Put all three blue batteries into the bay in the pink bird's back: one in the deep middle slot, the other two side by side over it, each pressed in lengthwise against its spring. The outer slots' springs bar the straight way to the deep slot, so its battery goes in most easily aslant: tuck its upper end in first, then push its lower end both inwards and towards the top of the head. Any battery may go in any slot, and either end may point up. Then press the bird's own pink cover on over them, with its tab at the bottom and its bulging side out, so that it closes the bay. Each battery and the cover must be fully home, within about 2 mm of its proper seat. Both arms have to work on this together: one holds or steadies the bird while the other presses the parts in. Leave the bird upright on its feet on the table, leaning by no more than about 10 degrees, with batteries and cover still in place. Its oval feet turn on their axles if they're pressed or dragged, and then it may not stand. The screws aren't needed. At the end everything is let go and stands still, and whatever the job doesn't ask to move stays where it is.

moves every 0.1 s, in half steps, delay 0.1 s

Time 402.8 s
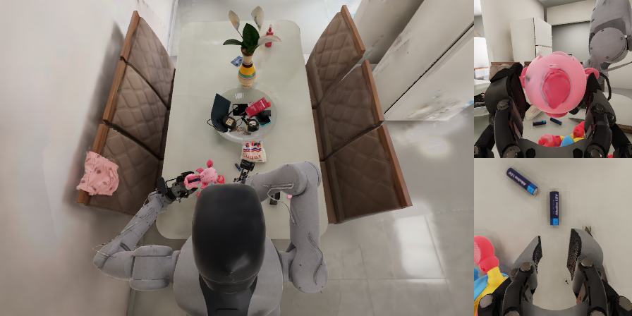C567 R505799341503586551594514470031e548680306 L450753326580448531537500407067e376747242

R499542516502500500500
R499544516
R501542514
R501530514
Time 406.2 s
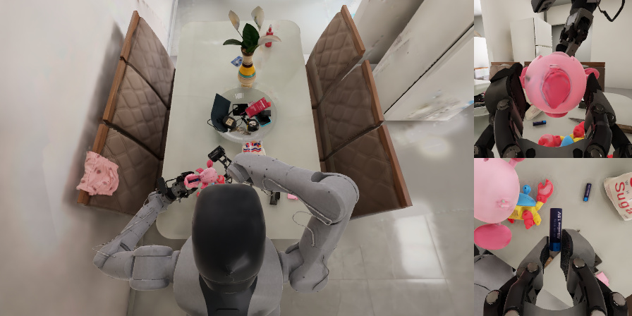C567 R488748335474594523567500574013e561650283 L450753326580448531537500407067e376747242

R476426501498462496490
R476432501500464496490
R476438499500464496490
R468464496502462494490e491512519
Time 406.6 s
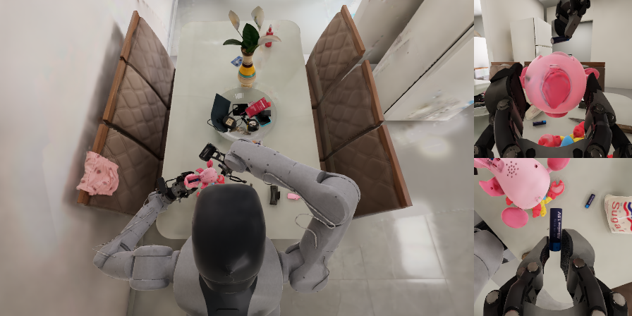C567 R484734334473595513544500590013e561650283 L450753326580448531537500407067e376747242

R462488494504462494490e486520527
R457510486502460496490
R457514488504462496490
R459516488504462494490
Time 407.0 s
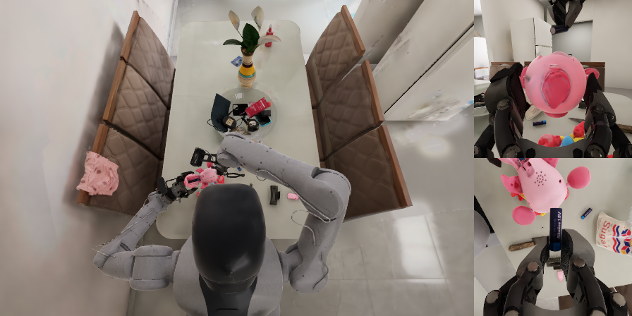C567 R476734333474596508517496599013e557653287 L450753326580448531537500407067e376747242

R457516486504460494490
R457516488504462494490
R461514490504466496490e471526526
R474508494502478498490e485522519
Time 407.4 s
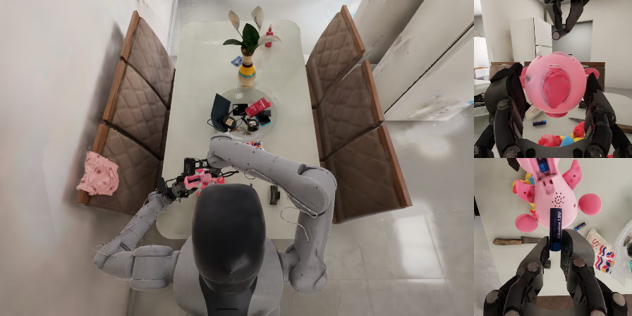C567 R469737331477597505489493599013e550656290 L450753326580448531537500407067e376747242

R477508491500482498490
R478506493502480498490
R480506493502482498490
R482504495502486498490
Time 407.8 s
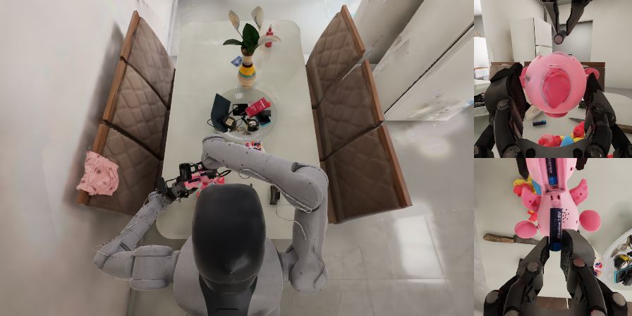C567 R465739330478598502476492597013e547659293 L450753326580448531537500407067e376747242

R486504495500488498490
R486504495500488500490
R486504497502488500490
R486502495502488498490
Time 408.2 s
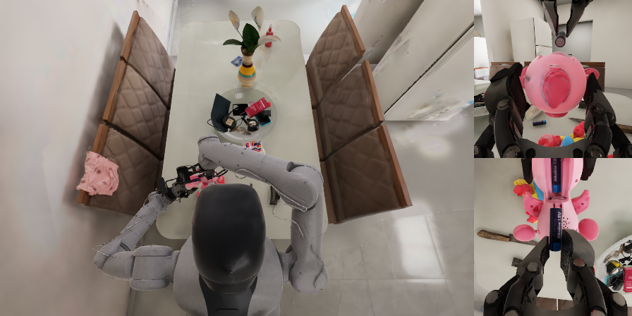C567 R463740329479598501467492594013e544660294 L450753326580448531537500407067e376747242

R490502497500492498490e499518514
R494500498e505516514
R496500498
R498496502
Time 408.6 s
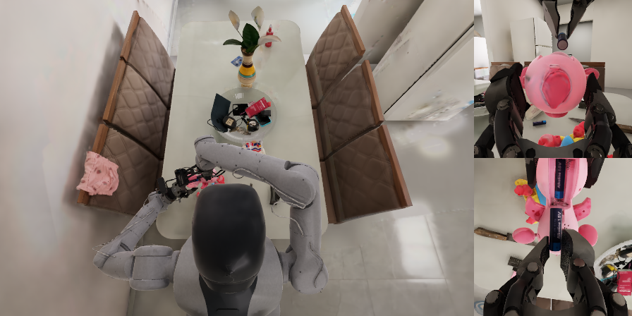C567 R461741328480598500464493593013e544662295 L450753326580448531537500407067e376747242

R500496502
hold
hold
hold
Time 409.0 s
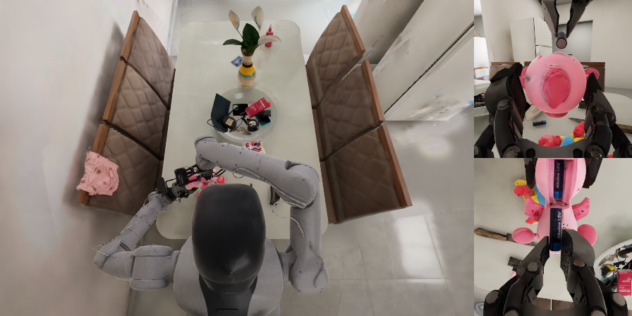C567 R461740329480598500464492593013e543663295 L450753326580448531537500407067e376747242

hold
R492504498
R486510495500500502490
R473518490
R467522488498500502490
R471518490e487524515
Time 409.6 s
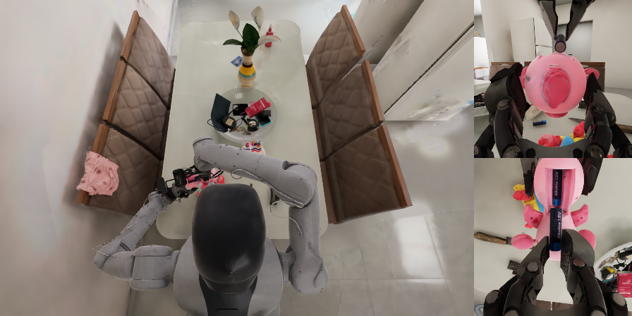C567 R457743327479598500465492593013e542664296 L450753326580448531537500407067e376747242

R478516493498498502490e493526516
R479516491
R484514493
R486510493498500502490
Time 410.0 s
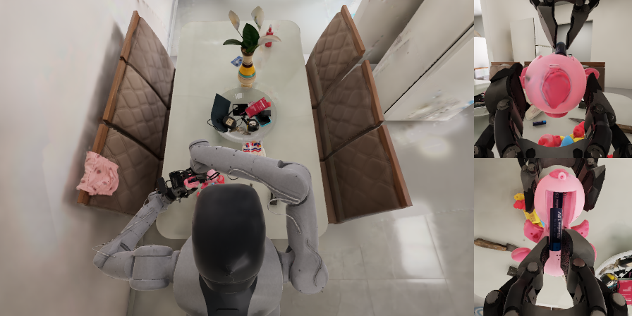C567 R454746326478598499464492593013e540667298 L450753326580448531537500407067e376747242

R488510497
R490512497
R490514497
R494510498e501516510
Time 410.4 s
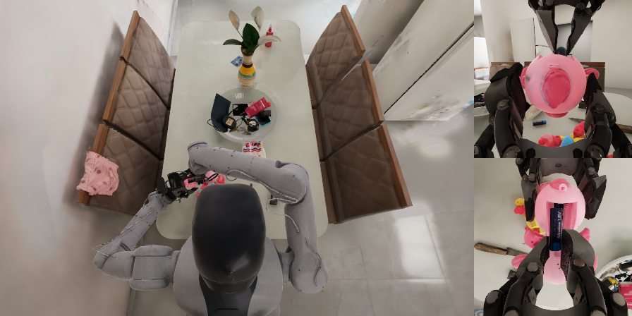C567 R452747325477597499464493593013e538669299 L450753326580448531537500407067e376747242

R496508498e503516510
R494506496
R498504500500500500514
R500502500500500500510
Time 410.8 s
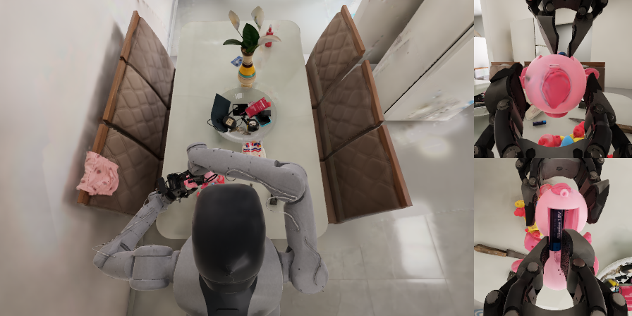C567 R451748325477597499464493593014e538671300 L450753326580448531537500407067e376747242

R498500500500500500508
hold
hold
hold
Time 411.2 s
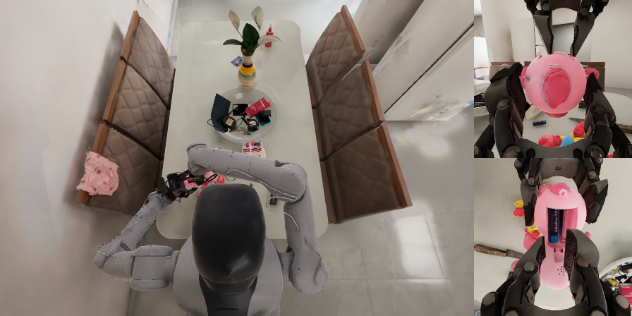C567 R451748325477597499464493593022e538670300 L450753326580448531537500407067e376747242

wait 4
R504490500
R506480500
R519458509500506502508
R533444516500512504508
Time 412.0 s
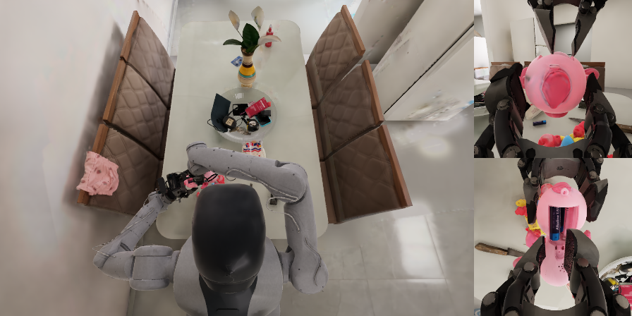C567 R453745325477597498465494594025e541669299 L450753326580448531537500407067e376747242

R556438533500526506505
R573440542498534508500e584486499
R583442549499538510500e592494499
R581442545497540512500
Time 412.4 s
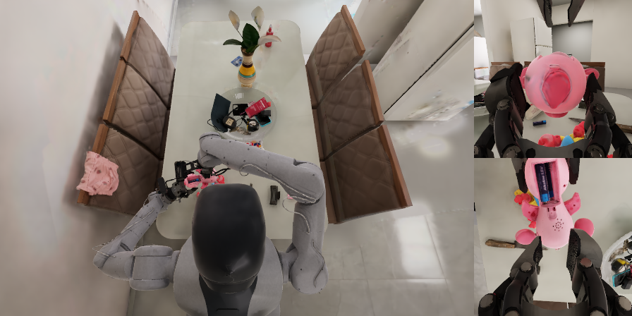C567 R465733333472596503487493599030e553665298 L450753326580448531537500407067e376747242

R577460542497538510500
R570478540498536508500
R547496523498522504500
R531524516500518506500
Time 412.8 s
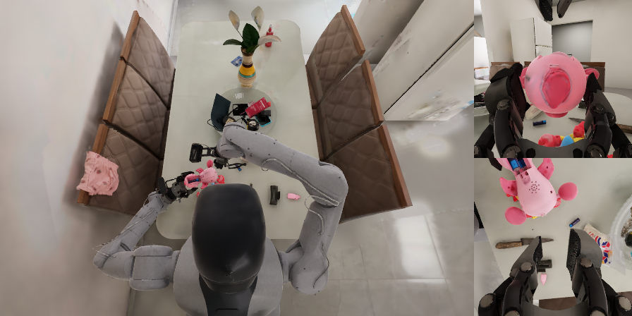C567 R478728340468595508510495599030e566665296 L450753326580448531537500407067e376747242

R527554514502522506500
R533566514500522504500
R531568510498520504500e537536512
R529570512500522504500e537542514
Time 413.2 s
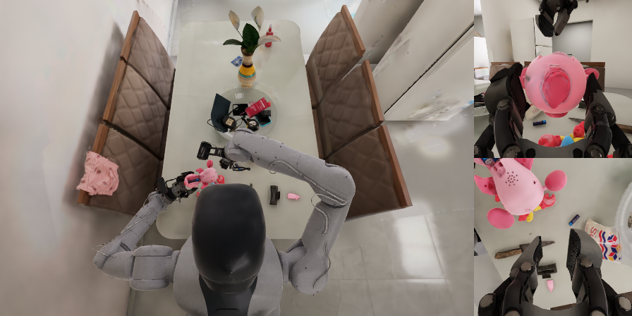C567 R483739343467593515526493596030e572668296 L450753326580448531537500407067e376747242

R525572509498522506500
R518548503498514504500
R520550505500514504500
R523560511502518506500
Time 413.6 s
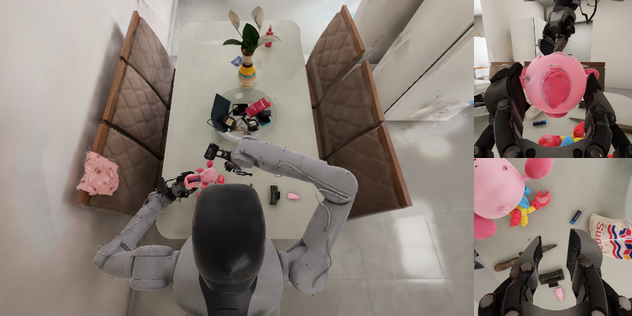C567 R486749346465591521538494592030e577674298 L450753326580448531537500407067e376747242

R531576508498520504500
R520552505498514502500
R518550505500514502500e519538509
R521558511502518504500e523546509
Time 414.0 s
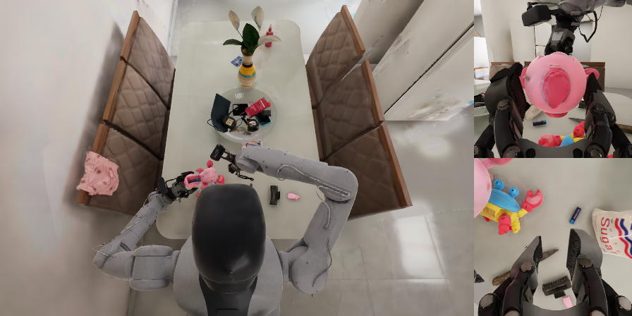C567 R491761348466590526549494587030e580680300 L450753326580448531537500407067e376747242

R524574507498522506500
R518552505498514504500
R520552503498514504500
R523558511500518506500
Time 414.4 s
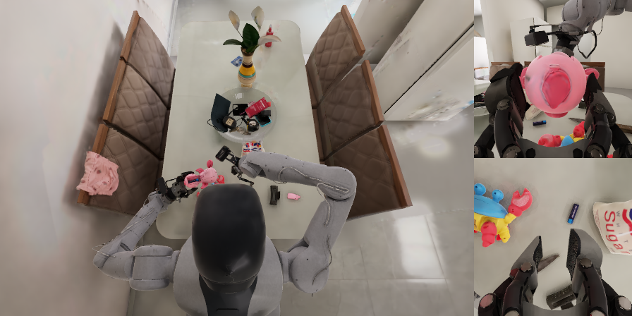C567 R494772350466589530560496580030e583687301 L450753326580448531537500407067e376747242

R529574508500520504500
R520552505500514502500
R518550501498514502500e512542501
R519550509500516504500e514548501
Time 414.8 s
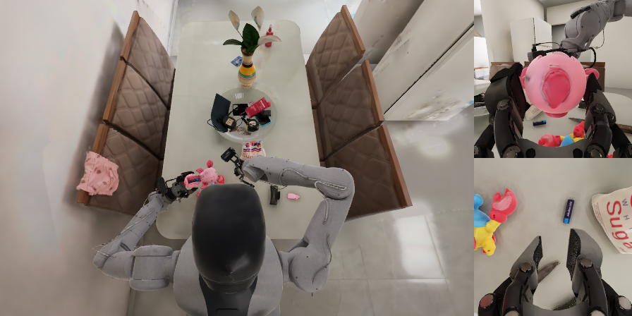C567 R498783352468588535569497572030e584694302 L450753326580448531537500407067e376747242

R518552505498516504500
R516540507500512504500
R512530505500510502500
R512522503500508500500
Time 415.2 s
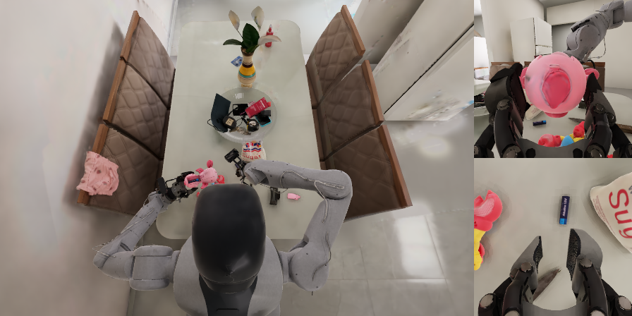C567 R501791354469587538575499566030e586701302 L450753326580448531537500407067e376747242

R508518504500506502500
R508518504
R510516503500506500500
R510514505
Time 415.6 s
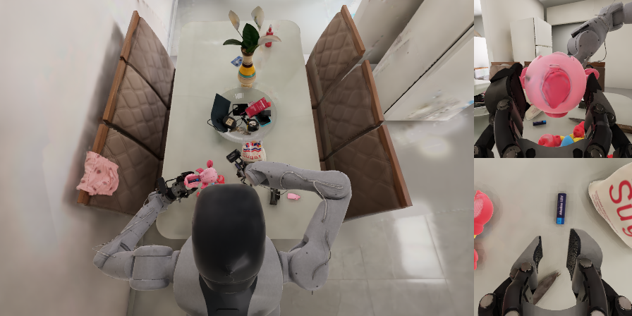C567 R502794354469587539578499563030e586703302 L450753326580448531537500407067e376747242

R508514504500504502500
R506514504500504502500
R508514504500506500500
R506508504
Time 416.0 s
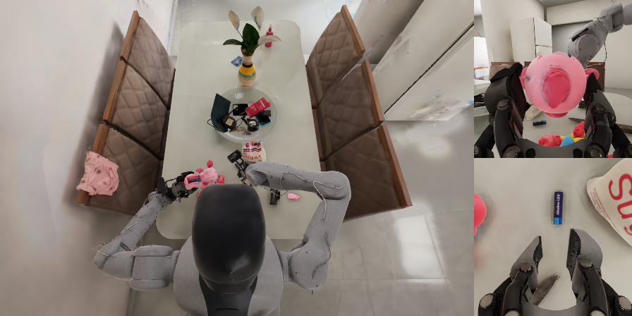C567 R503797355470587540579500561030e586705302 L450753326580448531537500407067e376747242

R502504500
hold
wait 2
R500508504
R498516504
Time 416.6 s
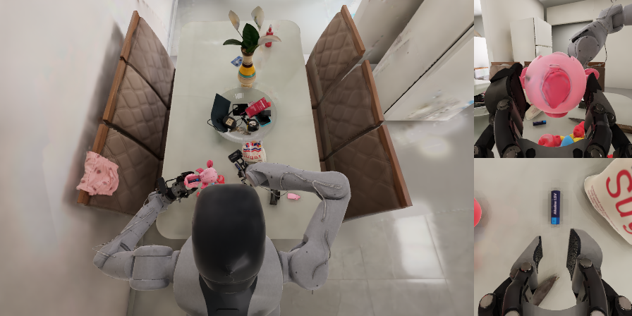C567 R503798355470587540580500560030e586706303 L450753326580448531537500407067e376747242

R494532508500502500500
R493542512
R491544515
R491542515500502500500
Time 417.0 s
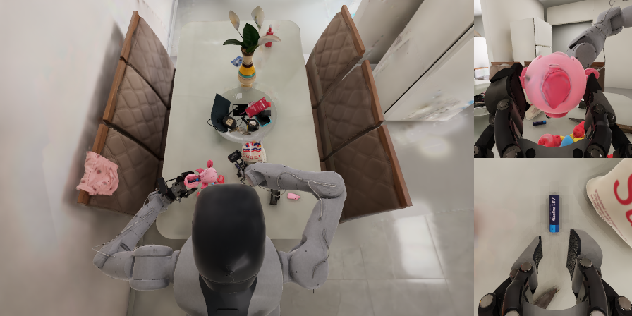C567 R502805358470587540581500559030e583710304 L450753326580448531537500407067e376747242

R491532511
R492524506
R494512506
R498508504
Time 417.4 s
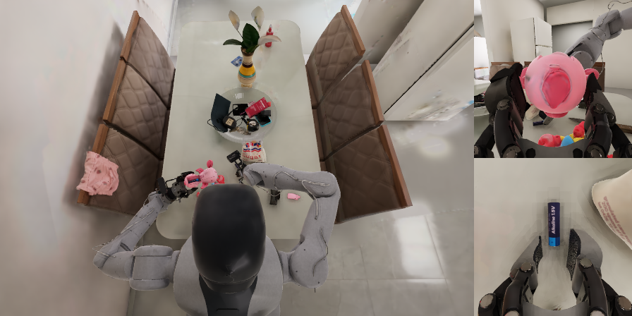C567 R500810359471587541581500558030e580713305 L450753326580448531537500407067e376747242

R498504502500500500471
R500504500500500500471
R500502498500500500483
R500502498500500500488
